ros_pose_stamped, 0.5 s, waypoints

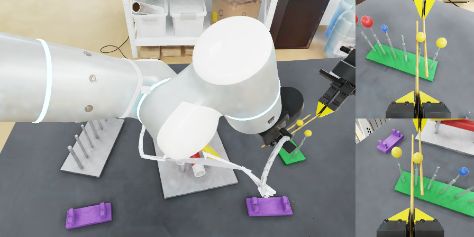R 618 -360 106, -26 41 -87, 84 55 1, 3. L 529 -200 107, 27 -41 -87, -84 -55 0, 4. Camera 183 23 592, 66 -1 -75, -2 -100 -1
right_pose: {position: {x: 0.6178, y: -0.3603, z: 0.1055}, orientation: {x: -0.460, y: -0.851, z: -0.124, w: 0.221}}
right_gripper: {position: 0.0034}
left_pose: {position: {x: 0.5292, y: -0.2004, z: 0.1075}, orientation: {x: 0.851, y: -0.461, z: 0.222, w: 0.119}}
left_gripper: {position: 0.0036}

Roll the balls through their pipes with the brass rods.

right_pose: {position: {x: 0.6123, y: -0.3658, z: 0.1029}, orientation: {x: -0.461, y: -0.851, z: -0.123, w: 0.221}}
right_gripper: {position: 0.0000}
left_pose: {position: {x: 0.5378, y: -0.1965, z: 0.1062}, orientation: {x: 0.851, y: -0.461, z: 0.223, w: 0.119}}
left_gripper: {position: 0.0000}
